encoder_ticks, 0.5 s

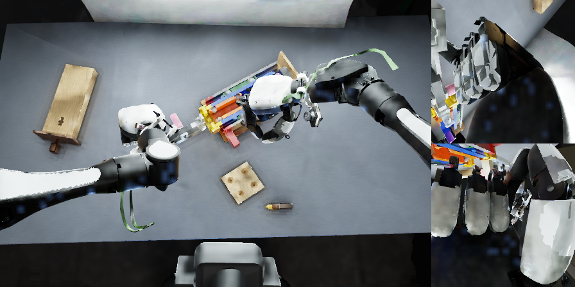R joints -29 -77 99 87 -52 -141, 405 -81 93, -77 37 -52, -52 -84 16, 0, tips 38 84 65, 40 60 70, 25 72 4, 39 72 -9, 55 69 -26. L joints 28 -75 54 66 80 -34, 393 167 54, 1 -39 -92, 89 43 -17, 22, tips 30 -93 68, 31 -47 68, 17 -69 6, 32 -69 -7, 46 -70 -20. Camera 155 8 867, 29 2 -96, 0 -100 -2
1715,1166,3175,3034,1452,441,0,38,84,65,40,60,70,25,72,4,39,72,-9,55,69,-26,2365,1192,2659,2795,2958,1659,22,30,-93,68,31,-47,68,17,-69,6,32,-69,-7,46,-70,-20

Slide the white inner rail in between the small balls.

1715,1166,3175,3034,1452,441,0,39,84,65,40,60,70,25,72,4,39,72,-9,54,69,-26,2357,1202,2648,2797,2967,1649,0,30,-93,68,31,-47,68,17,-69,6,32,-69,-7,46,-70,-20
